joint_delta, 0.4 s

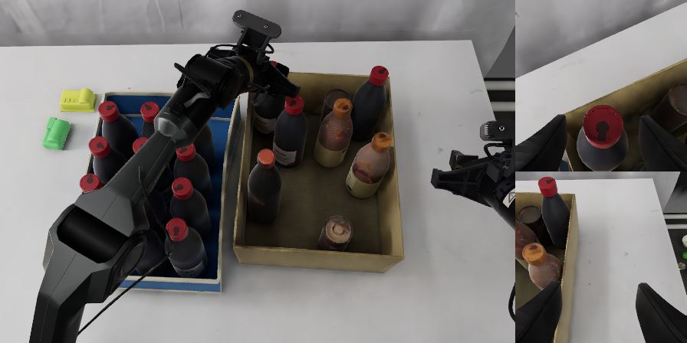R joints -3 59 -57 0 45 0, 298 -317 303, 76 -5 -64, -7 -100 0, 53. L joints -30 132 -128 -2 42 1, 540 -37 215, 65 -39 -65, -52 -85 -1, 54. Camera -3 0 865, 46 -2 -89, -2 -100 1

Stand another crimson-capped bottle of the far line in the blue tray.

R500500500500500500502 L498526490505479495501
